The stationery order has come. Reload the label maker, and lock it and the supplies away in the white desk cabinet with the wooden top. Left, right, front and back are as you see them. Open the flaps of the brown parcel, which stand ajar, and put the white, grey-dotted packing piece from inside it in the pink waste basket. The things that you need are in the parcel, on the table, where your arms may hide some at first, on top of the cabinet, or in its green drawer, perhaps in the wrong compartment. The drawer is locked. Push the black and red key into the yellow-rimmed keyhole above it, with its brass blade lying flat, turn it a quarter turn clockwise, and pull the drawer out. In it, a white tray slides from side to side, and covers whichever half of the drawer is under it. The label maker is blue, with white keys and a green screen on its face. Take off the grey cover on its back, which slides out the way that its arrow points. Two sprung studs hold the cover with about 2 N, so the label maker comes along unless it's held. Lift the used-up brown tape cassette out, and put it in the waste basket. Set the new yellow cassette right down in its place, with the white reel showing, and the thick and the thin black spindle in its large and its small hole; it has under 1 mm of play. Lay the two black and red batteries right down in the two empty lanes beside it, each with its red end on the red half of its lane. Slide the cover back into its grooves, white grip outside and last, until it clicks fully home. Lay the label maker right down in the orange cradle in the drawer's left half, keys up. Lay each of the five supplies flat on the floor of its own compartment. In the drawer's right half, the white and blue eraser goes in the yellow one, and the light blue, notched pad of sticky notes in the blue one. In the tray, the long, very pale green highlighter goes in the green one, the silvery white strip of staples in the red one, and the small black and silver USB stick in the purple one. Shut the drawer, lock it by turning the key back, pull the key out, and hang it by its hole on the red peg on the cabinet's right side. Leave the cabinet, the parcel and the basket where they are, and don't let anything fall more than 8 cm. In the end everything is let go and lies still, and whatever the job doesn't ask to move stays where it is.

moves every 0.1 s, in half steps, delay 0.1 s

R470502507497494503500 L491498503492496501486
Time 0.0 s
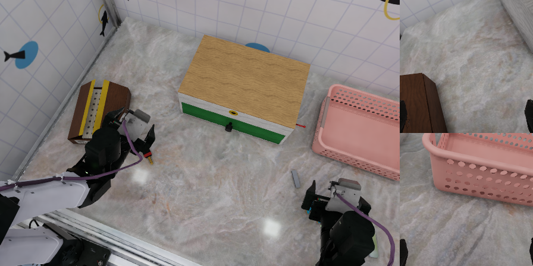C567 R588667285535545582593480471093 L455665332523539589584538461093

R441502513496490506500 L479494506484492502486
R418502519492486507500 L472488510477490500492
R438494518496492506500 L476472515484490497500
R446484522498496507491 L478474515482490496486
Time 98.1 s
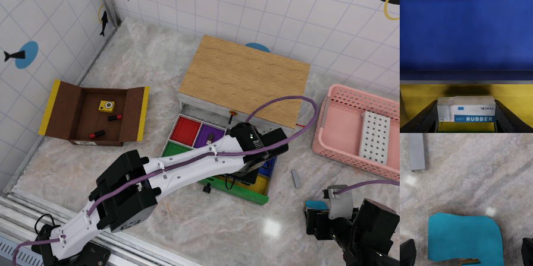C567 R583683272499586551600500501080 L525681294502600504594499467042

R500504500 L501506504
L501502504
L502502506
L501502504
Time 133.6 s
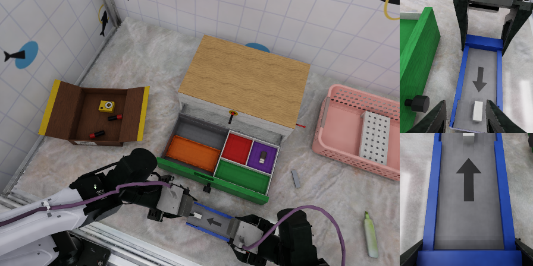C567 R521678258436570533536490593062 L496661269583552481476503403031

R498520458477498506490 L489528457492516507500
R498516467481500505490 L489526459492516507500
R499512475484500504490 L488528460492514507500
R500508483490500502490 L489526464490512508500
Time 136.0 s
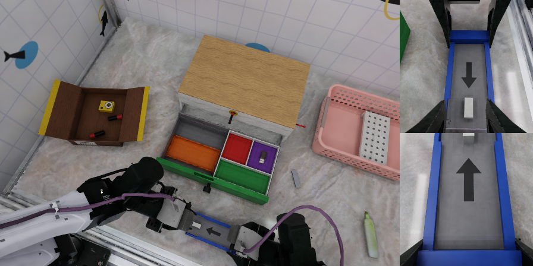C567 R521681252433570525536501593062 L495666261579555471466499406031

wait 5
L506520498
L509536497500502500500
L513544495
L517526505504500494500
L520512508507500491500
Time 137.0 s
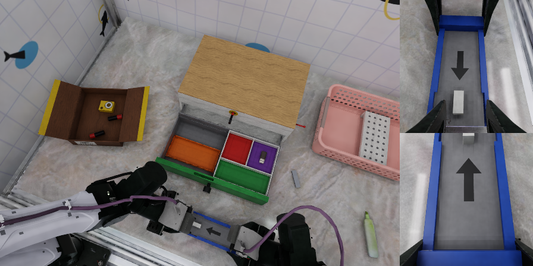C567 R521681252434571525536500593062 L495673259576557468465495406031

L521506511509500490500
L520512508508500493500
L515514507506498494500
L514514508504498494500
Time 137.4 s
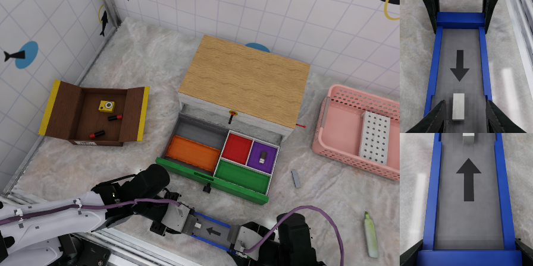C567 R521681252434571525536500593062 L496675259576556468464496407031

L514510510504498494500
L516510509506498494500
L515508507506498494500
L512504509506498494500
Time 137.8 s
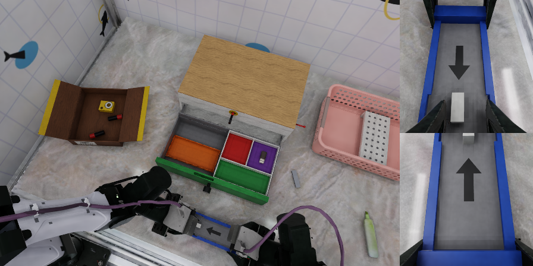C567 R521681252434571525536500593062 L497678258577556468464496407031

L510500509505498496500
L507498508
L507498508
L507498508
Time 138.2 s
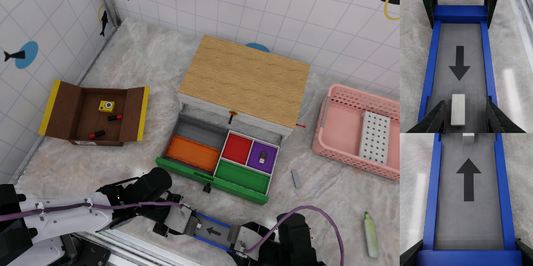C567 R521681252434571525535500593062 L497679258577555469464497407031

L507498508
L506498506
L504498505
L503496503
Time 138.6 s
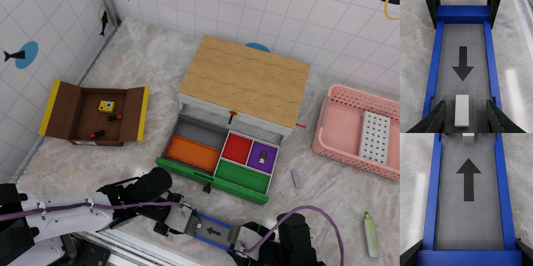C567 R521681252434571525536500593062 L498679259578555470464499407031

L503498501
L503498501
L503496501
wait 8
L503498501500500500495
L500500500500500500495
L500500500500500500494
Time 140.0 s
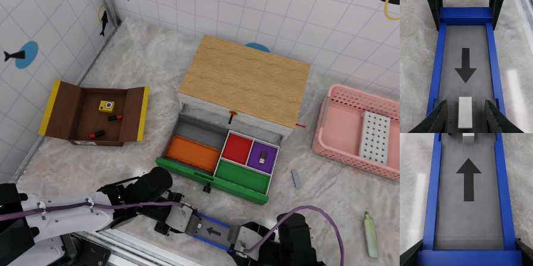C567 R521681252434571525536500593062 L498678260578555470465499406028

L497502499500500500494
L497502499500500500494
L497502499500500500494
L497502499500500500494
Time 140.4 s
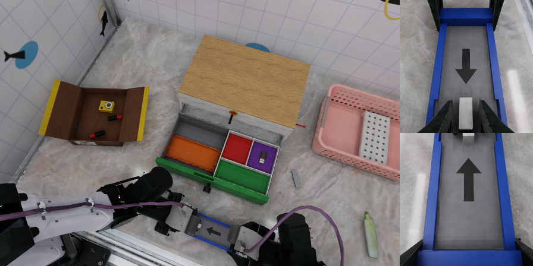C567 R521681252434571525536500593062 L498678260578555470465499406019

L497502499500500500494
L497502499500500500494
L497502499500500500495
L497502499500500500495
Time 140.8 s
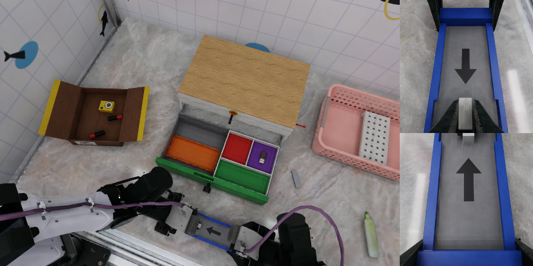C567 R521681252434571525536500593062 L498678260578555470465499406011

L497502499500500500495
L497502499500500500495
L499500498500500500495
L497502499500500500507
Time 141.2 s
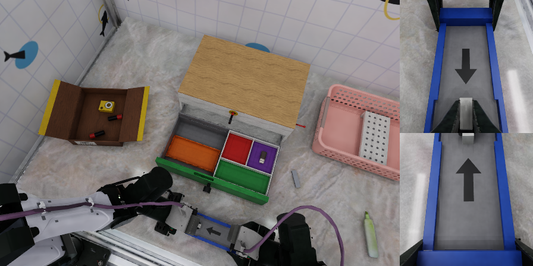C567 R521681252434571525536500593062 L498678260578555470465499406009

hold
L494502500
L489502504
L479502508
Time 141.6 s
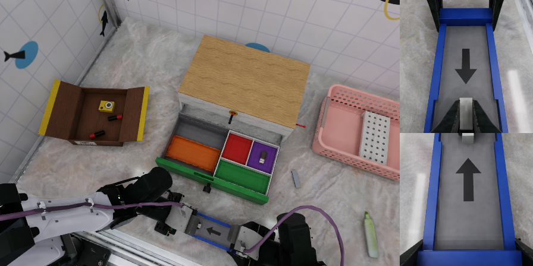C567 R521681252434571525536500593062 L498678260578555470465500406009

L470502507
L455502512
L445504514
R499502496 L439506514
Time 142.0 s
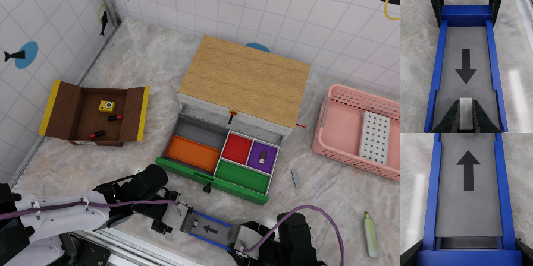C567 R521681253434570526536499593062 L495678261579554471465501406010

R499502496 L439506514498504505500
R500502494 L435508515498504505500
R500502494 L431508516498504505500
R499504492 L427508516498502505500
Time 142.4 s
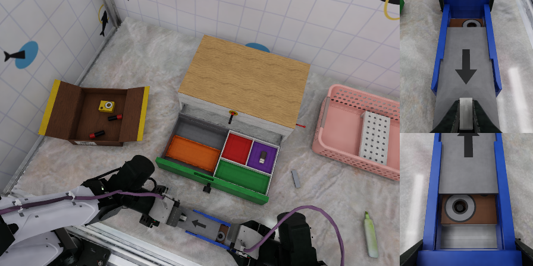C567 R521681253434570527536498593062 L487678265579553471465501406010

R499504492 L426510514498502505500
R499504492 L426508512496502508500
R499504492 L428508511496504508500
R499504492 L430504513498504507500
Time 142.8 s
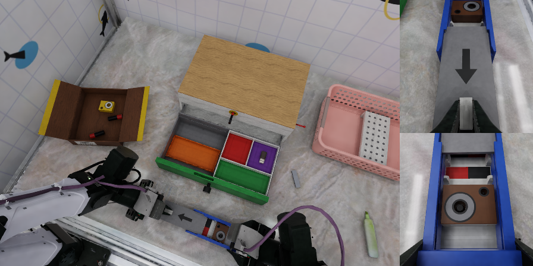C567 R521681253434570527536498593062 L478678268580553471466501406009

R500502494 L436502513498504505500
R500502494 L456500503497506503500
R500502494 L464502500495506504500
R499502496 L467502497496508506500
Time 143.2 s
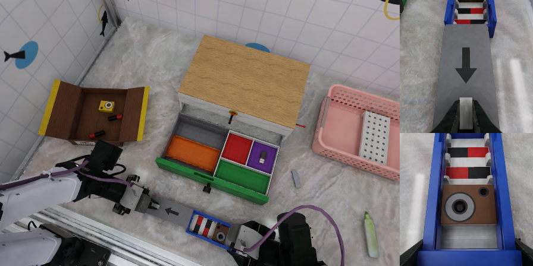C567 R521681253433570525536500593062 L469679272579555473466503406010

L473500495493504505500
R502504499 L482506492492504503500
R503504501 L491512486492504501500
R503504501 L493516488490502502500
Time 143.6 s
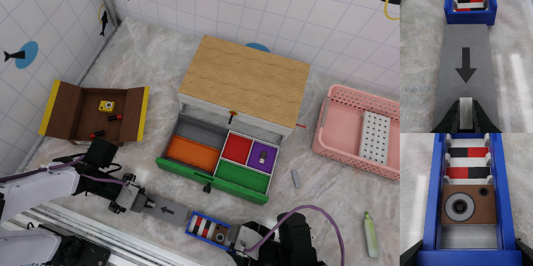C567 R521681252433570525536501593062 L467680273578556473465503407010

R504504501 L495516491492502501500
R504504501 L495510491494500500500
R503504501 L495512491494500500500
R502504499 L494514489492500501500
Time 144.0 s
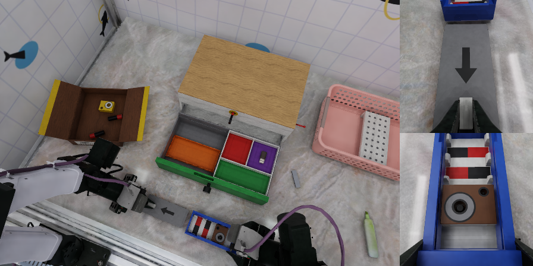C567 R521681252433570525536501593062 L467683273577557472464503407010

R503504501 L494516489492500501500
R504504501 L493512488492500501500
R503504501 L493506488492500501500
L494504489492500501500
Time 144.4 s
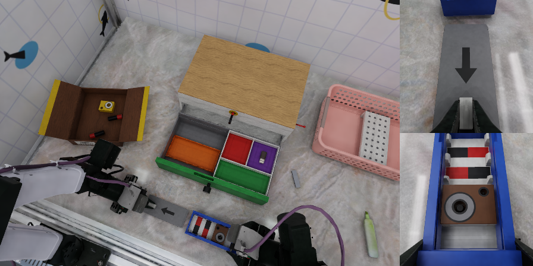C567 R521681253433570525536500593062 L467684273577557472464503407010

L494504489492500501500
L493504488492500501500
L494504489492500501500
L494504489492500501500
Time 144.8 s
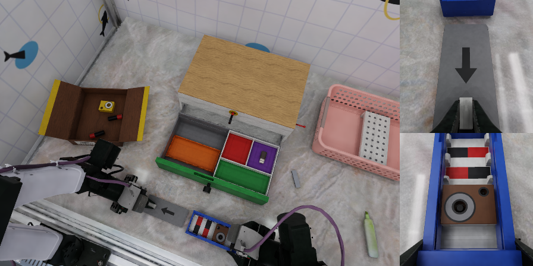C567 R521681253434570526536500593062 L467684273578556472464502407010

L494504489492502503500
L494504489494502502500
L494504489495502504500
L494504489496500506500
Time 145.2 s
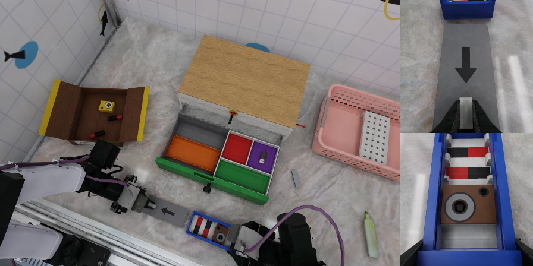C567 R521681252434570525536500593062 L467684273579555471464502407010

L495504491496500506500
L494504489496500506500
R500500500498500501527 L495504491496500506517
R500500500498500501527 L495504491496500506517
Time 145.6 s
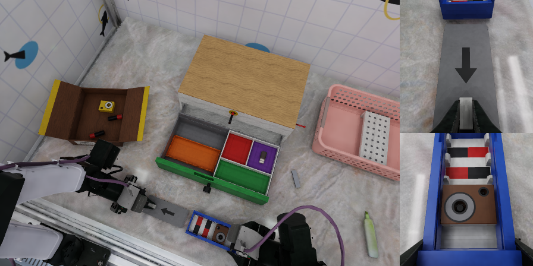C567 R521681253434570526536500593069 L466685272578555471464501407015

R499500498497500499519 L498500494497500503511
R501502496
R501502496
R501502496
R499472504509500501500
R498442513523500504500
R497438516525500504500
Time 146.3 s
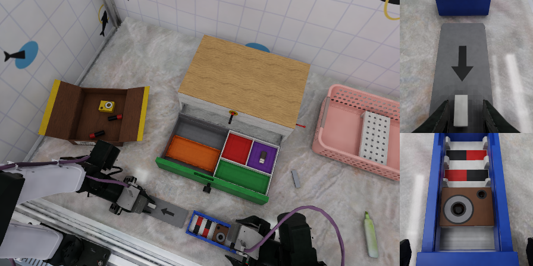C567 R521680253433569527536498593088 L466685272577556470464500407026

R498430518532500505500 L504482511509500497500
R497436514532500505500 L508468521521500492500
R496444512512508504500 L512444534535500485500
R495454508491518503500 L517428541546500479500
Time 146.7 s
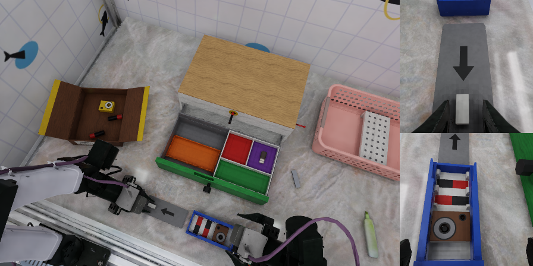C567 R520669256431562538536483592088 L466683273577558473464504407026

R493476505468526501495 L517426541542498481500
R496482506458534501495 L514430538536496483500
R500488506454540497494 L504446539511486494500
R503498503452544496500 L495456544491476503500
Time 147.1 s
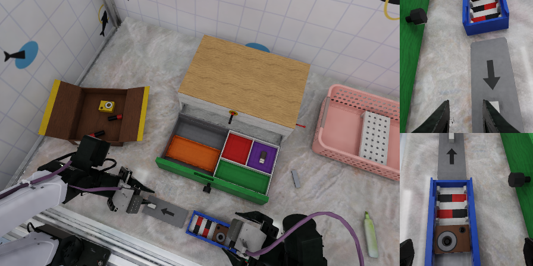C567 R518664257433564537543493590083 L467673277581556485466526410026

R504504501451546494500 L488462555476468509500
R507510502450546493500 L487460562474462511500
R507512502450548493494 L485466559471460513500
R506510504454550491494 L484472555466460512500
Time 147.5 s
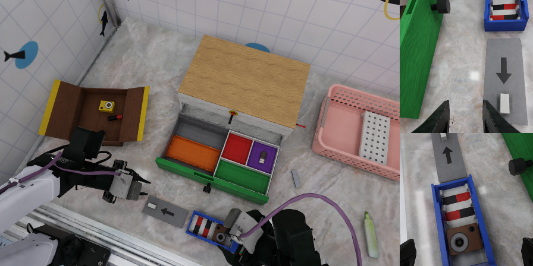C567 R517663257439572533557510582079 L465669283579561491478514403026

R505510502455552489494 L484474555466458512505
R506510504457552488500 L483476557468458512505
R508510505459554487495 L483478557468456512500
R510512505461556487500 L483478559470456511500
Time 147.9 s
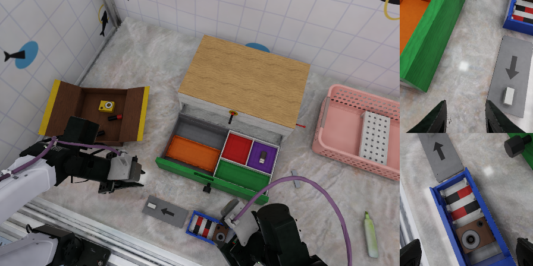C567 R515663257447580529571524566072 L461667288574567494497495400030

R510512503462556484495 L484478561470454511500
R510512503466556483500 L482478562472454510500
R510512505468558482495 L482480562472452510500
R510514505469558479500 L480480563474452510500
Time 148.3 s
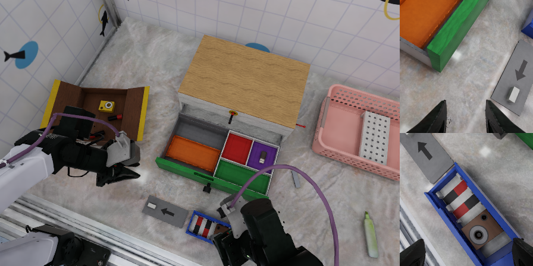C567 R514664257457587524584530545065 L458666294569572498519479404030

R512514504473560478495 L480480563476452509505
R512514504475560477500 L481480564476450509505
R514516503478562476495 L482482566478450510500
R515516505480564475500 L482482566478450510500
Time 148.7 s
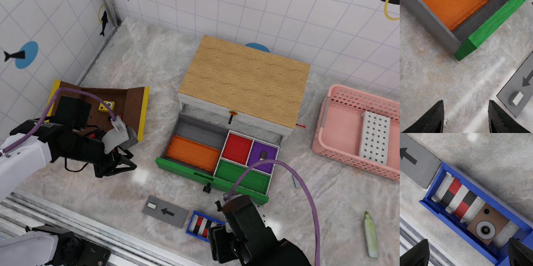C567 R512666257468592520594528520059 L455665299563578501542467416035

R515518505484564474495 L480484567478448510500
R515518505486564473500 L478484568479448508500
R517520505492564471494 L478486568481446507500
R517522505493564470500 L478486568482446509500
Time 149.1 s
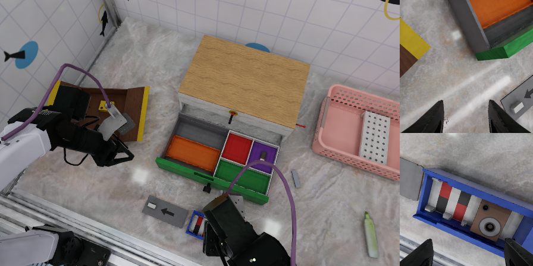C567 R511668257480596518598521494053 L452664305556582504563460433035

R519530506498556471500 L479484570484446508505
R522538507499550475500 L477484572484446508505
R524528508501536478500 L477486572486444507500
R524516508505526483500 L477488570486444507500
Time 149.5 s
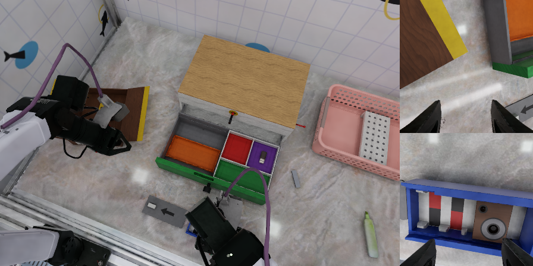C567 R510673256492598517595513472050 L449663311550587506579458456039

R521504510506516487500 L476490568488444507500
R519502510506512487500 L475488571488444507500
R518502508504508488500 L473490572490442508500
R518502508504508488500 L474490573490442508500
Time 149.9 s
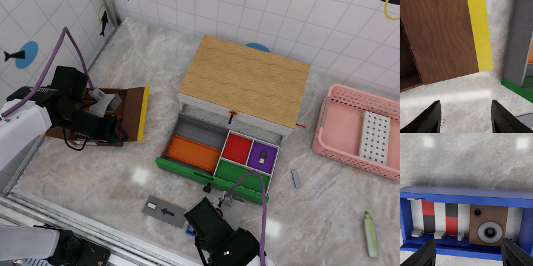C567 R511674257495598518594511466050 L445663317541591508590460486039

R515502505503506490500 L473492572490442508505
R510502505501504491500 L474492573492442507505
R507500502500502494500 L473492572495440508500
R504500499 L473494572495440508500
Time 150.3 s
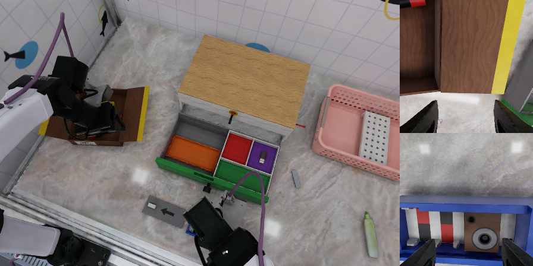C567 R512674258499598519593508464050 L442663322535593510593464510043

R503500497 L471494572495440508500
L472496574496440508500
L469496573496438508500
L468498571497438510500
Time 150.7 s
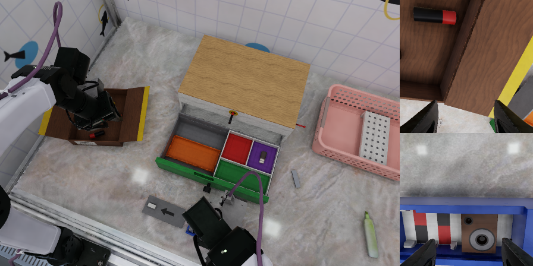C567 R513674257501598519593507464050 L439664328527596511588471537043

L468498571499438509505
L468500571501438508505
L466500570501438508500
L467500572501438508500
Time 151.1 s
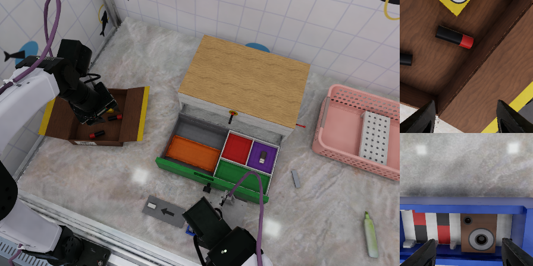C567 R513674257501598519593506464050 L436665335518598512574479564048

L465502572503438509500
L466502570503436509500
L465504568504436511500
L463506569504436511500
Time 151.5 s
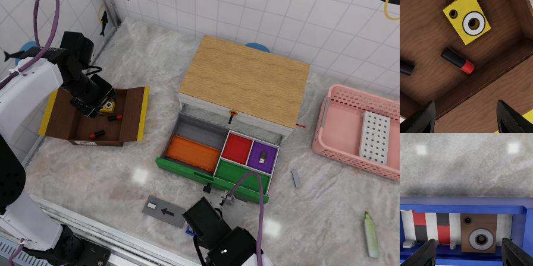C567 R513674257501598519593506464050 L432665342509599513555484582048

L464508566506440511505
L467508561507446508505
L469508554507452508500
L474504546508466505500
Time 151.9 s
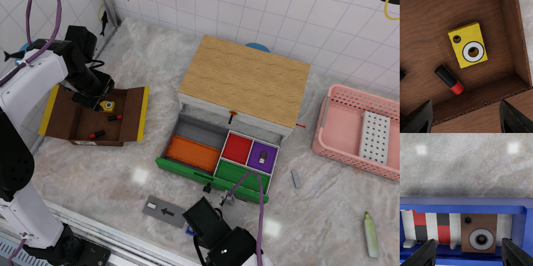C567 R513674257501598519593506464050 L429667347502599512533488593052

L478502544508470505500
L478502544508474505500
L477504549509472507500
L477508547509472507500
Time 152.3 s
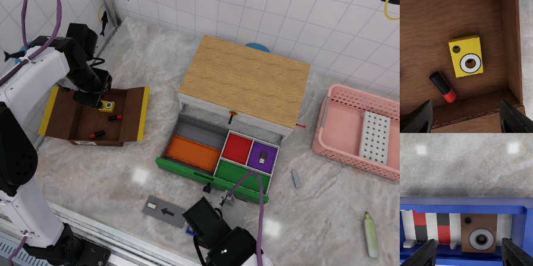C567 R513674257501598519593506464050 L428668349499599512524488596052

L478508544509472507500
L480506539508478505500
L483502536510484503500
L486500533510490503500
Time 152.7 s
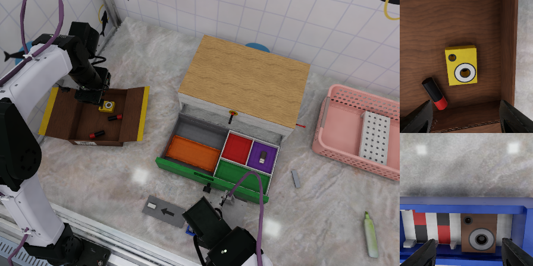C567 R513674257501598519593506464050 L427669351496599512514489598052

L486500533510494503500
L486500533510494503500
L486500533510494503500
L489500529508496504500
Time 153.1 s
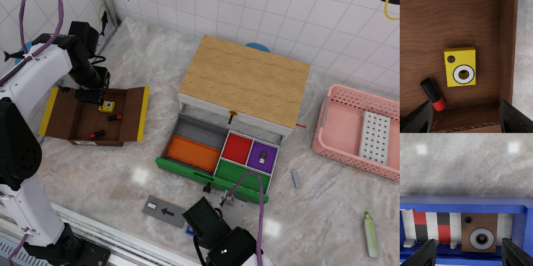C567 R513674257500598519593507464050 L426669352495599513512488599052

L494500524507498502500
L498500518506500500500
L500498511
L501498508
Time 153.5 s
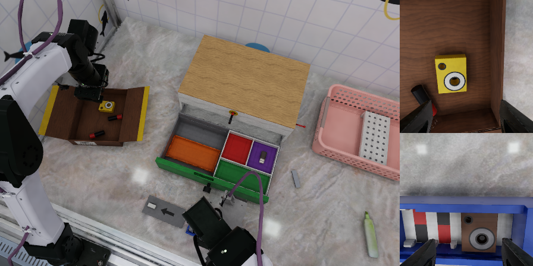C567 R513674257500598519593507464050 L425669354494599514511486598052

L501498504
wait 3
R504508499497500499500 L502526495494500500500
R506516498497500497500 L501548491487500500500
R505518496 L501548491487500500500
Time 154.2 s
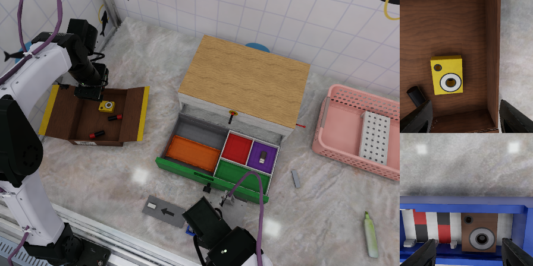C567 R513675257500598519593507464050 L425670355494599515511486598052

R504524494494500496500 L502550487485500501500
R506526494494500494500 L502542487487500500500
R506528494494500494500 L502538487487500500500
R505520496494500496500 L502530489490500502500
